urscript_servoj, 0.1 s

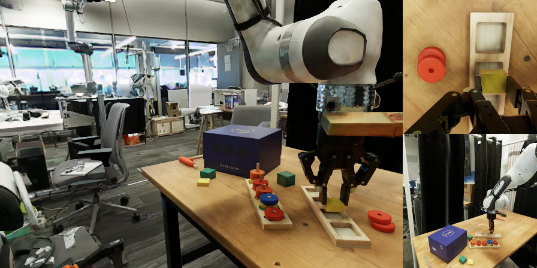R joints -13 19 -2 -125 3 144 -60, 540 -145 46, -1 0 -100, -68 74 1, 31. Camera 73 -311 269, 63 75 -20, 76 -65 -3
servoj([-0.2339, 0.3286, -0.0323, -2.1854, 0.0450, 2.5128, -1.0500])
rq_move(160)

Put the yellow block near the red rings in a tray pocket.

servoj([-0.2306, 0.3288, -0.0334, -2.1863, 0.0467, 2.5159, -1.0516])
rq_move(254)
